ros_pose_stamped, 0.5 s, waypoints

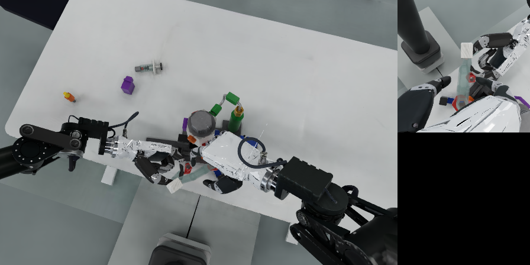R 307 15 187, -38 44 -82, 56 81 18, 36, tips -1 99 197, -1 166 206, -11 117 143, -31 122 144, -48 129 144. L 280 60 120, -43 -90 9, 79 -42 -45, 15, tips 26 108 197, 28 155 205, 31 119 145, 50 121 142, 66 128 140. Camera 241 -21 760, 25 12 -96, 36 -93 -2
right_pose: {position: {x: 0.3073, y: 0.0154, z: 0.1869}, orientation: {x: -0.257, y: -0.918, z: -0.168, w: 0.251}}
right_gripper: {position: 0.0364}
right_thumb: {thumb_x: -0.0010, thumb_y: 0.0992, thumb_z: 0.1967}
right_index: {index_x: -0.0013, index_y: 0.1661, index_z: 0.2056}
right_middle: {middle_x: -0.0110, middle_y: 0.1171, middle_z: 0.1432}
right_ring: {ring_x: -0.0305, ring_y: 0.1218, ring_z: 0.1442}
right_little: {little_x: -0.0480, little_y: 0.1294, little_z: 0.1445}
left_pose: {position: {x: 0.2804, y: 0.0604, z: 0.1204}, orientation: {x: 0.473, y: 0.482, z: -0.698, w: 0.240}}
left_gripper: {position: 0.0146}
left_thumb: {thumb_x: 0.0264, thumb_y: 0.1078, thumb_z: 0.1967}
left_index: {index_x: 0.0280, index_y: 0.1550, index_z: 0.2046}
left_middle: {middle_x: 0.0312, middle_y: 0.1190, middle_z: 0.1455}
left_ring: {ring_x: 0.0496, ring_y: 0.1212, ring_z: 0.1422}
left_little: {little_x: 0.0662, little_y: 0.1282, little_z: 0.1397}

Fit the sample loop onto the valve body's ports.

right_pose: {position: {x: 0.3060, y: 0.0177, z: 0.1842}, orientation: {x: -0.252, y: -0.918, z: -0.170, w: 0.253}}
right_gripper: {position: 0.0000}
right_thumb: {thumb_x: -0.0011, thumb_y: 0.1073, thumb_z: 0.1957}
right_index: {index_x: -0.0016, index_y: 0.1583, index_z: 0.2036}
left_pose: {position: {x: 0.2802, y: 0.0604, z: 0.1201}, orientation: {x: 0.473, y: 0.482, z: -0.698, w: 0.240}}
left_gripper: {position: 0.0000}
left_thumb: {thumb_x: 0.0264, thumb_y: 0.1077, thumb_z: 0.1967}
left_ring: {ring_x: 0.0495, ring_y: 0.1212, ring_z: 0.1420}
